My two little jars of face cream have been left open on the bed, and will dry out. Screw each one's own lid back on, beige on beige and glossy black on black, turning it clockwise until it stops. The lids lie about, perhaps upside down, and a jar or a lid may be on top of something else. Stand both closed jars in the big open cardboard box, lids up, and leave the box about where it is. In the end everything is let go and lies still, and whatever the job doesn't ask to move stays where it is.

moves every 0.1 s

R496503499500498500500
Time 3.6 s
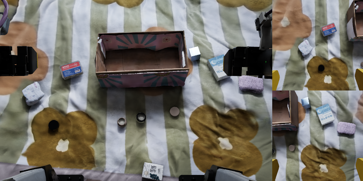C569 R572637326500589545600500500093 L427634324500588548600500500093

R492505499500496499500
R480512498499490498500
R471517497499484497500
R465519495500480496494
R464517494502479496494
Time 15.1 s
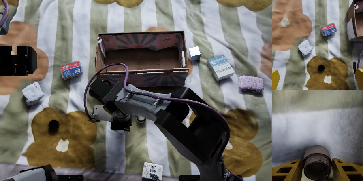C569 R491716307499600498504502600033 L427634324500588548600500500093

R501500500500500500494
R501500500500500500494
R501497500500500500494 L502500500501501500500
R501495500500500500504 L504499500503501499500
R501488500 L509497498507503499500
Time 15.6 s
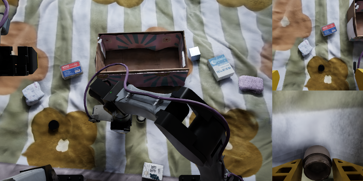C569 R491716307499600498504502600033 L426635325500588548600500500093

R501481500 L514494497511505498500
R502469500501501501500 L522488495518509497500
R502457500502503502500 L529483496523512496500
R500443503504505507500 L533482498525514495495
R499434504507507510500 L534480501526516495495
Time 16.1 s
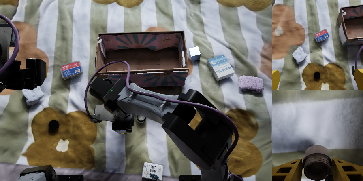C569 R493709306499600497504503600033 L434635321507578562600498491090

R499445504506507509500 L526482505521513496500
R502448503506509510500 L525482505521513496500
R505449501506511510500 L526482505521514496500
R506452501506511510500 L525484503519513497500
R508448499507512512500 L526480501521514497500
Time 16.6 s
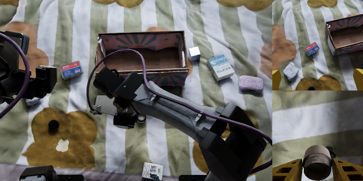C569 R493692306488599504512497599033 L442633321518564575598497479089

R510449497506513513500 L527479501523515497500
R511456496505513511500 L525482500521514497500
R512454496505513512500 L526479500521515497494
R511453495505514513500 L527477500522515498494
R511458495504513512500 L525479500521515498500
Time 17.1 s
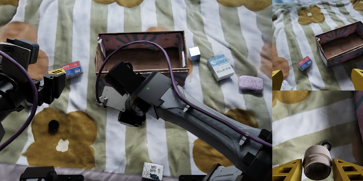C569 R497677305475596513525494597033 L449631320531548582594500465083

R511455496505513513500 L526479498522515498500
R511453496505513514500 L526477498523516498500
R510456497505512513500 L525478497521515498500
R509450498506513515500 L525476497522515498500
R508445499506513517500 L527476496523516498500
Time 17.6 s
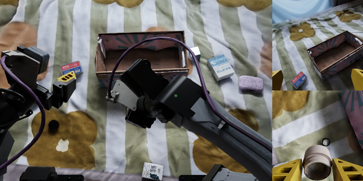C569 R501664303467592519538495592033 L457629320544532584588505453083

R506446500507512517500 L525478495522515499500
R506441501508512518500 L525477494522515499494
R507439499508512519500 L525475493523516498494
R507443500507512518500 L523476492522515498500
R508441499507512519500 L524476491523515498500
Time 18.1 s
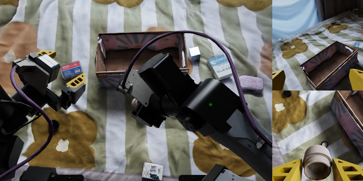C569 R504649302456585528549497587033 L465627319557516581580512441078

R508440498507512519500 L525475490524516499500
R507443499507511518500 L523477490522515499500
R508440498508511519500 L523476489523515499500
R510438498508511520500 L524475488524515498500
R510441498508511519500 L522477487523514499500
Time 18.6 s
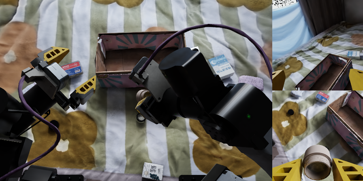C569 R507634302447576537559502581033 L473624317569499572570524433078

R510439497508511520500 L522478487523514498494
R511438496508510521500 L522478489523515498494
R511441497508510520500 L521482490521514499500
R512438496508510521500 L522483490522514499500
R511436494508509521500 L523482487524515499500
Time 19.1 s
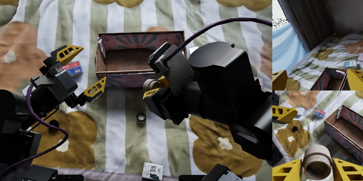C569 R510618301440565546566510574033 L480621316579485559560536429073

R510442495508508519500 L520483486522513499500
R508445495508508519500 L521482486523514498500
R507450495506507518500 L523482484525515498500
R503456497505506516500 L527482483528517498495
R499462499505504514500 L527483483528517498495
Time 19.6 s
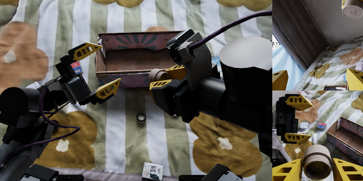C569 R512606300434555551569517570033 L490618315588474538547551428069

R498472500504503511500 L517485484523512498500
R494480501504501509500 L514484483522511497500
R492482502504500508500 L512480480523510497500
R491484503504499507500 L514484484520510497500
R491484502505499507500 L511487488516508498500
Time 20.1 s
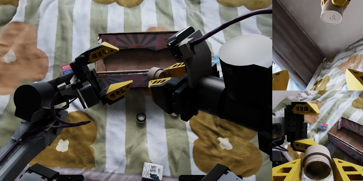C569 R511606301434555551570520569033 L497618313592468522538563432068

R491484502505499507500 L508483489515506498500
R491484502505499507500 L508481489515506497500
R491484503505499507500 L509482490515506497500
R490485503505499507500 L509486493513505498500
R490485503505499507500 L507487493511504498500
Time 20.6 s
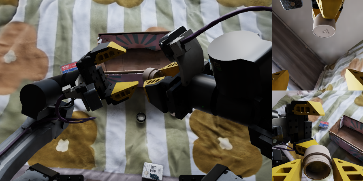C569 R509608301434558548569520570033 L500616311593465511534570438068

R491485503506499507500 L507486493511504498500
R492483503506500507500 L505488494509503499500
R493482503506500508500 L504490497506502499500
R494481503507501508500 L502491498505501499500
R495480504507501508500 L502491499504501499500
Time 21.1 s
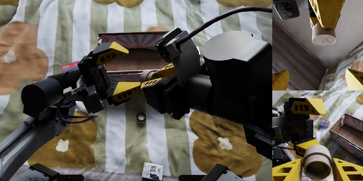C569 R508609301434559547568521570033 L501615309593463506533574441068

R495480504507501508500 L502492499503501499500
R495479504507501508500 L502492500
R495479504507501508500 L502493500
R495479504507501508500 L502493500
R495479504507501508500 L502493500
